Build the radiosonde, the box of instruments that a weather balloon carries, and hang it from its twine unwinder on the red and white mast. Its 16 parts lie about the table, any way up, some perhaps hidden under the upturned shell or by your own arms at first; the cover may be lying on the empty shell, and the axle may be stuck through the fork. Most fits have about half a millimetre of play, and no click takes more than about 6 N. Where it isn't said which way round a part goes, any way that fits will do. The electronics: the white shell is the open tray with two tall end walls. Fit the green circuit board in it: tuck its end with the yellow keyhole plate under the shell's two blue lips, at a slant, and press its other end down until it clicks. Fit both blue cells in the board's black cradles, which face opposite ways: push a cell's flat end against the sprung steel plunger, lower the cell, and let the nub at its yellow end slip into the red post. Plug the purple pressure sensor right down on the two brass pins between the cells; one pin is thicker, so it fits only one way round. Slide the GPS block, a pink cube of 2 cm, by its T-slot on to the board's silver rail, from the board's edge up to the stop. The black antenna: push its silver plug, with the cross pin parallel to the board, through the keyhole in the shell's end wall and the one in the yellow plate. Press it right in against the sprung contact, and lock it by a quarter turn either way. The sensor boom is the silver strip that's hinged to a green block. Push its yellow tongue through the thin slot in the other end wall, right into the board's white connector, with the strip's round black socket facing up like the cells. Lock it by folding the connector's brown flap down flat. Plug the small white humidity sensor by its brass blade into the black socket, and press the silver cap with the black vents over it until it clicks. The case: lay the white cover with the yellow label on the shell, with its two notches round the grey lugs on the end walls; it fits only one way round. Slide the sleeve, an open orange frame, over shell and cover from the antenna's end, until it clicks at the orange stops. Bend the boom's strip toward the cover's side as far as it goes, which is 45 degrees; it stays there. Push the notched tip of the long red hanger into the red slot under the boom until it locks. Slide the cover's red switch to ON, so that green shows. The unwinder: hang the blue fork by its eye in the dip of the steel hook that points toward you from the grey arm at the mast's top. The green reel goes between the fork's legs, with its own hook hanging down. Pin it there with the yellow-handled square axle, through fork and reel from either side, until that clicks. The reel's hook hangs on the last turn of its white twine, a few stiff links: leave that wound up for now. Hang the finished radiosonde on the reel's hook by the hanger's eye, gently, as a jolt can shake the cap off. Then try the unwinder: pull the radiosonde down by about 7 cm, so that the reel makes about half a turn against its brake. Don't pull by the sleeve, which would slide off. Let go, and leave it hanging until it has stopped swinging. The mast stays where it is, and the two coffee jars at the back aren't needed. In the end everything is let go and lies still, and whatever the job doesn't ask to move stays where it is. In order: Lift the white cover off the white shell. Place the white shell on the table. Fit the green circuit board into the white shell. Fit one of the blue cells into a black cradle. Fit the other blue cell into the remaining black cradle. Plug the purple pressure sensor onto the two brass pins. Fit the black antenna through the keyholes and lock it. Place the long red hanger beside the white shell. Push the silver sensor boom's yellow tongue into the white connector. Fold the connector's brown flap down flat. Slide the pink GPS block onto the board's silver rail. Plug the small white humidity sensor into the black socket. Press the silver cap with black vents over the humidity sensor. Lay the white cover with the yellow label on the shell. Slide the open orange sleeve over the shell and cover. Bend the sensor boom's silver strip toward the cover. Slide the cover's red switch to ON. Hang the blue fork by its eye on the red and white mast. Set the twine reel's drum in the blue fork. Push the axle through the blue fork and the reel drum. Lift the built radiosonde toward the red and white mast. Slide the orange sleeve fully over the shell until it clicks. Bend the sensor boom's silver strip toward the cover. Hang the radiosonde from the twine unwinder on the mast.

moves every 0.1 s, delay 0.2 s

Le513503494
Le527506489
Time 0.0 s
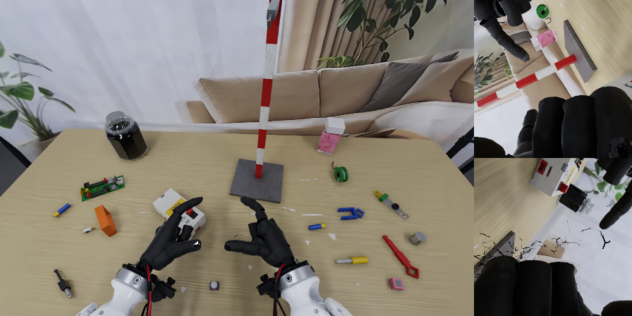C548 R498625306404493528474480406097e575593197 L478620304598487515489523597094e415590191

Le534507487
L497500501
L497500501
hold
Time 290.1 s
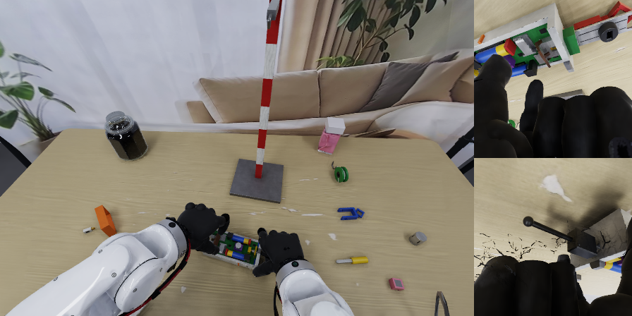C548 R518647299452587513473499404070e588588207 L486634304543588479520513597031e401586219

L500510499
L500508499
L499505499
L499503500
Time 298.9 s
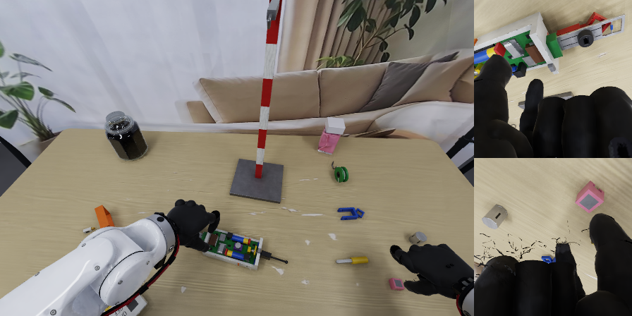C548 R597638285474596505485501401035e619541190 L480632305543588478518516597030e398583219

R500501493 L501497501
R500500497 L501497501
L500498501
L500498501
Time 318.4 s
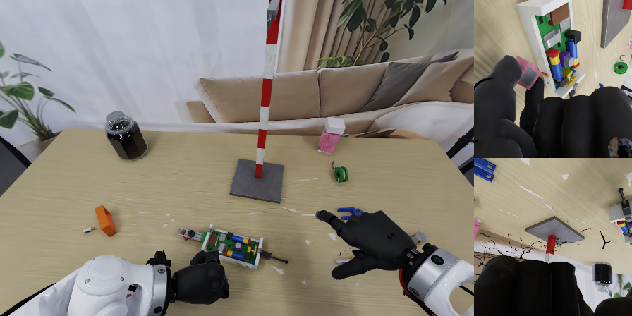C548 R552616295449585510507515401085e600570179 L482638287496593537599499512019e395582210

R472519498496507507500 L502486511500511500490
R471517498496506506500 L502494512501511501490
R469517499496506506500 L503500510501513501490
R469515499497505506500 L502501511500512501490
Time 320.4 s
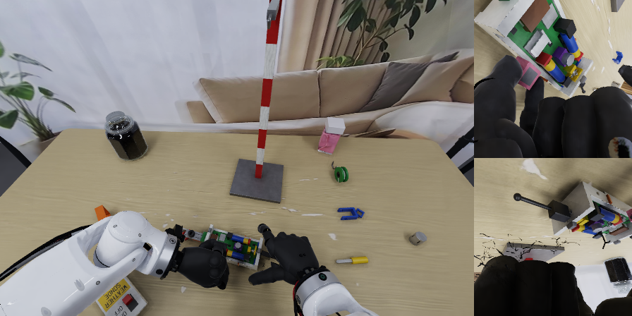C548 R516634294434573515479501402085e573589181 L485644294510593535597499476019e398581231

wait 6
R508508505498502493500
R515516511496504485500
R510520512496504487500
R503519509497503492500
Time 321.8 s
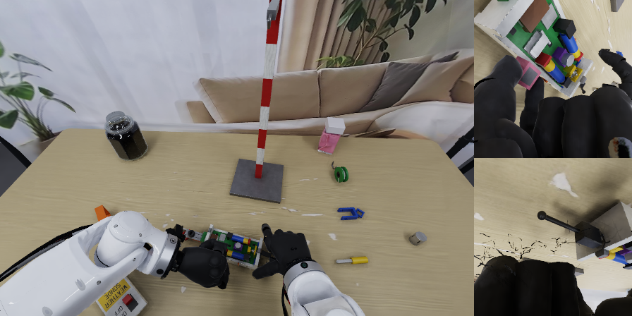C548 R521644298451586514472499404086e570592188 L485644295510593535597499475019e399581231

R496508501500500500495
R496507501
R498504502
R496500501
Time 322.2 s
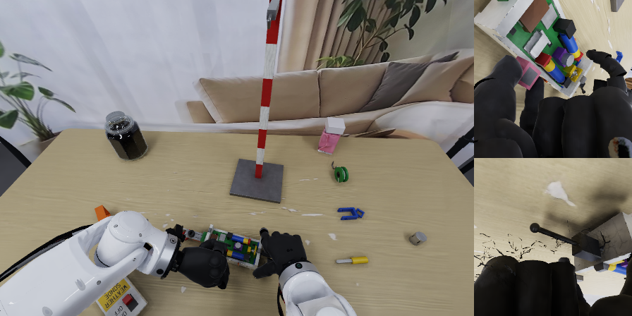C548 R520648299451586513472499404076e568593189 L485644295510593535597499475019e399581231

R494497502
R493496502
R496497501501500500460
R498498500501500500460
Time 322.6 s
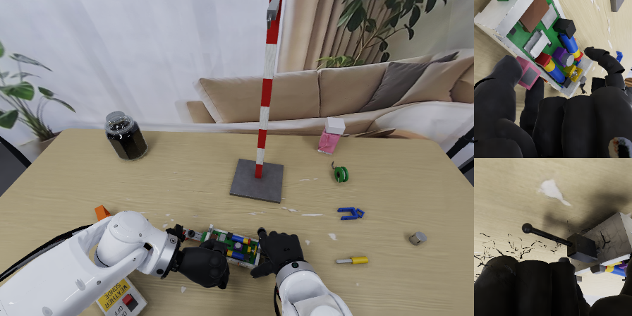C548 R518648299451586513472499404076e567594190 L485644295510593535597499475019e399581231

R499499500500500500460
R499499500500500500460
R499499500500500500460
hold
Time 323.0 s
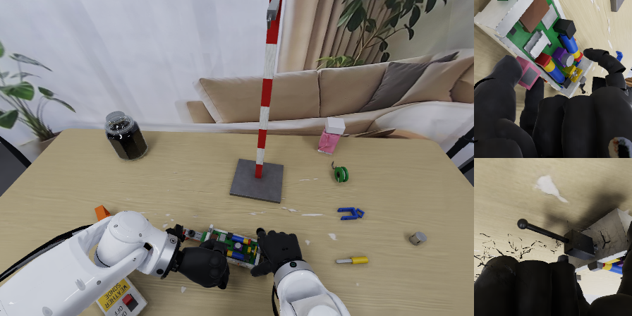C548 R517648299452586513472499404071e567594190 L485644295510593535597499475019e399581231

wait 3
L500499502502500500490
L501499505503500500490
L500500504
hold
hold
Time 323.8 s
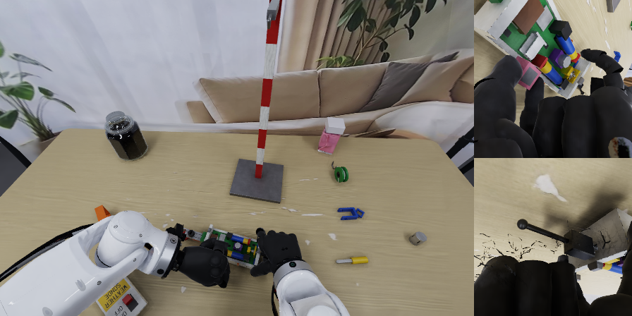C548 R517648299452587513472499404071e567594190 L486644296510592538597499475019e399581231

hold
L499501501500499500490
L498501502500498499490
L499501502
hold
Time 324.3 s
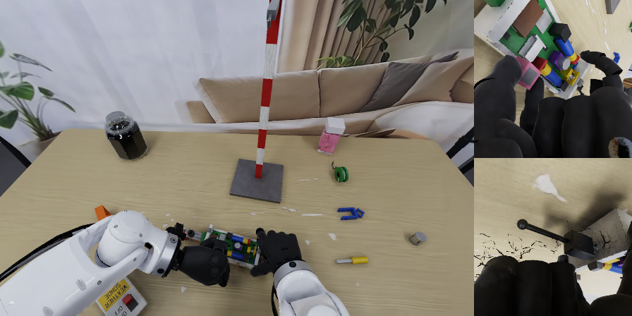C548 R517648299452586513472499404071e567594190 L486644296510592538597499476019e399581231

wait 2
L499499501
L499498502
L500499503
L501500503
L501500504
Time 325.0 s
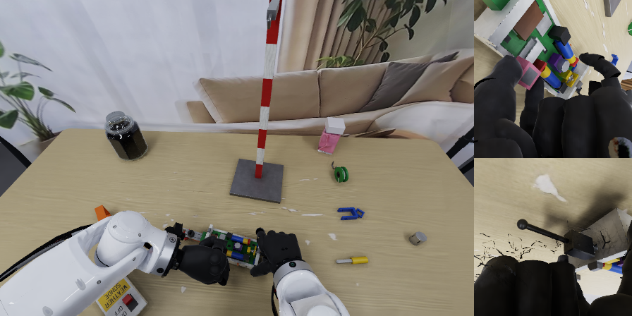C548 R517648299452586513472499404071e567594190 L485644297510592538597499477019e399581231

L501500506
L500500500
L500500500
hold
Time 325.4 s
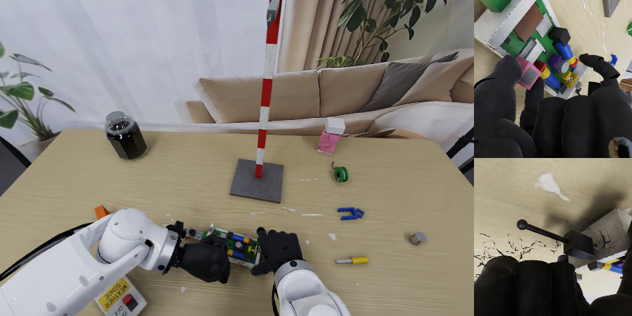C548 R518647300452587514472499404071e567594190 L486644298511592537597498476019e399581232

hold
hold
L500499500499501500516
L500497502499501500516
L498498495500500500512
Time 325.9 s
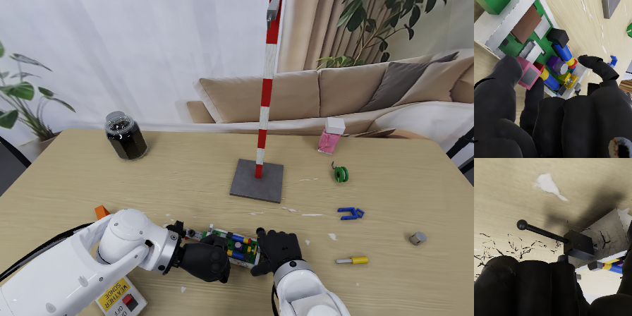C548 R517648299452586513472499404071e567594190 L486644298510592538597499477019e399581232

L497500487
L497501488
L502501490501503499500
L505501491502506499500
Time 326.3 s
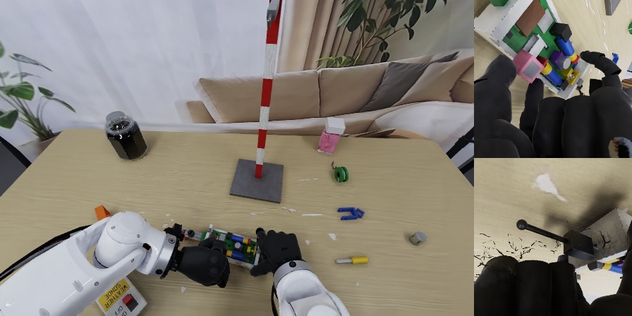C548 R517648299452586513472499404071e567594190 L485644295510592537597499476026e398580230

L504502490501506500500
L504501495501505500500
L506500498502506500500
L507500499502506499500
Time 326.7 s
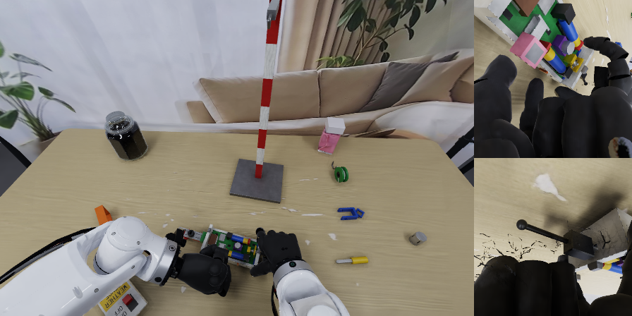C548 R517648299452586513472499404071e567594190 L486644292513591538595498470026e398580230

L508500499502506499500
L507501499502506500500
L505500499501504500500
L502500500
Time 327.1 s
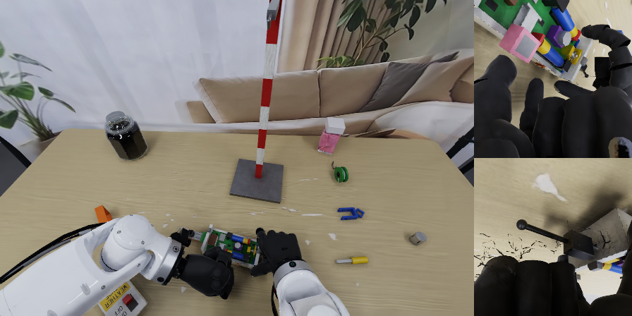C548 R517648299452586513472499404071e567594190 L489645291517590540593499463026e399580232

hold
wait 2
L502499503
L502500506
L502500507
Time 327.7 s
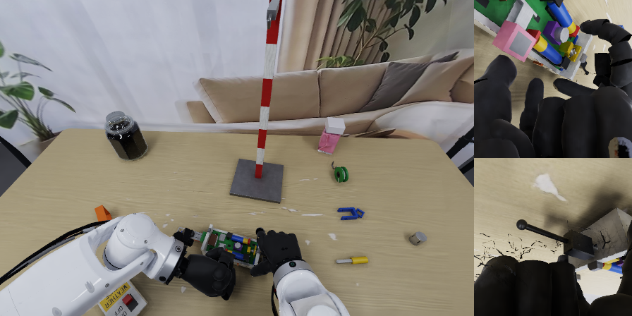C548 R517648299452586513472499404071e567594190 L490645291518590540592499461026e399580233

L502500507
L502500507
L502500507
L502500507
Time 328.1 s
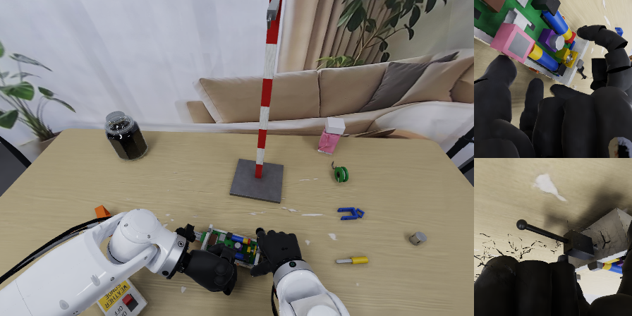C548 R517648299452586513472499404071e567594190 L491645294518590540592499460026e401581235

L502500507
L502500507
L502500507
L501500506
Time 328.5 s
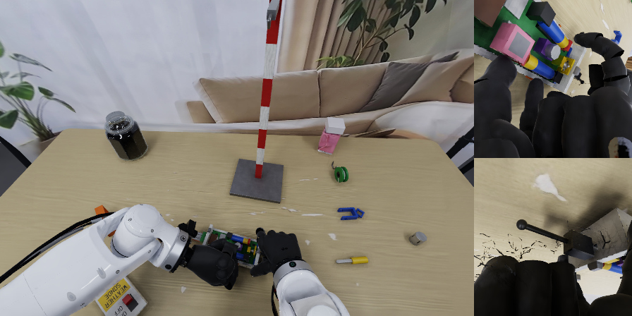C548 R517648299452586513472499404071e567594190 L492645296518590539592499460026e403581237

L500500500
L500500500
hold
hold
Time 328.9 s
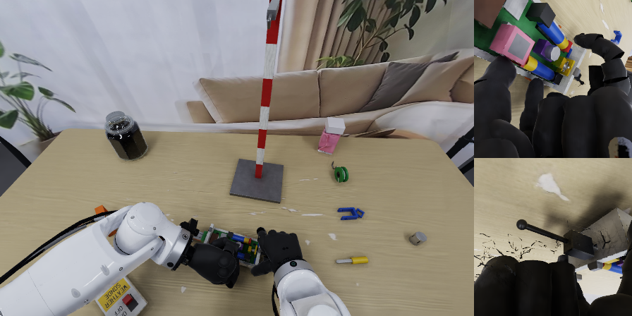C548 R518648300452587514472499404071e567594190 L492645297518590539592499460026e403581238

hold
L497490493
L495479485
L489469491497497497492
R503500501 L484465500495493495492
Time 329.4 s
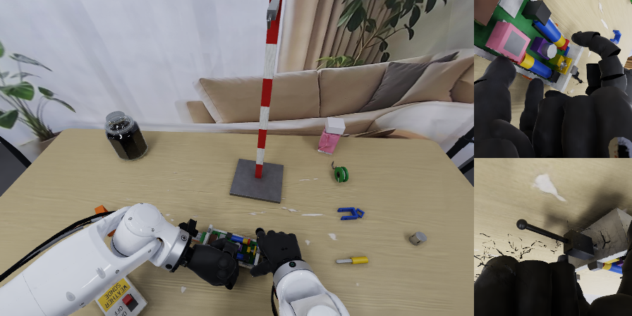C548 R517648299451586513473499404071e567594190 L492642295518590540592499460027e401580237

R502500501 L475474512494488494500
R502500501 L470484515492486493500
R502500501 L478495510495490496500
R502499501 L478496510495490496500
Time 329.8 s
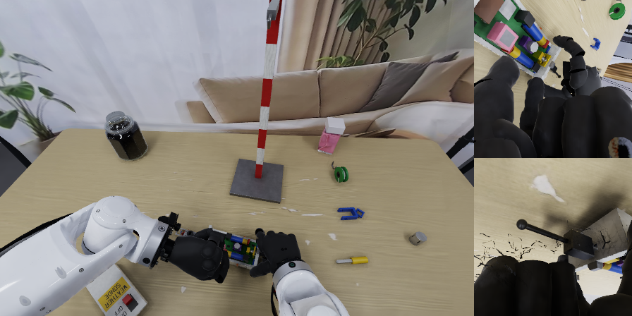C548 R517648299451586513473499404071e567594190 L485631296521591535595489472023e395577232

L474494512492487493500
L466494516491484492500
L466496515491483492500
L466497513491483492500
